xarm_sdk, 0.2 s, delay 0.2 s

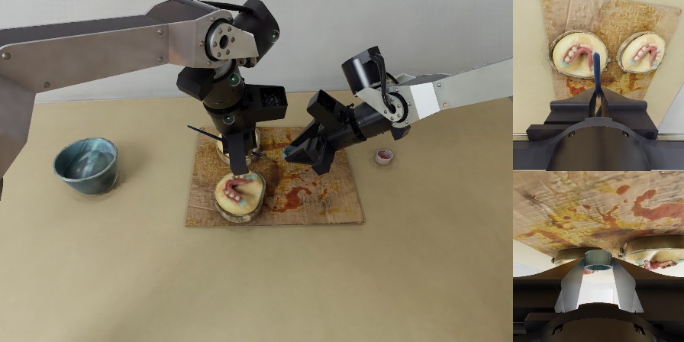R 406 -47 55, 27 70 -67, -93 36 0, 31. L 354 40 114, 24 -19 -95, 97 5 24, 4. Camera -66 46 515, 68 -4 -73, -6 -100 -1
right.set_servo_cartesian([405.7, -47.4, 55.2, 179.6, 48.1, -111.4])
right.set_gripper_position(297)
left.set_servo_cartesian([354.4, 39.9, 114.1, 165.9, 11.2, 90.3])
left.set_gripper_position(40)

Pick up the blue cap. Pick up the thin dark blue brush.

right.set_servo_cartesian([405.9, -47.5, 55.1, 179.7, 48.0, -111.4])
right.set_gripper_position(175)
left.set_servo_cartesian([323.7, 79.9, 90.0, 165.9, 11.1, 90.0])
left.set_gripper_position(0)
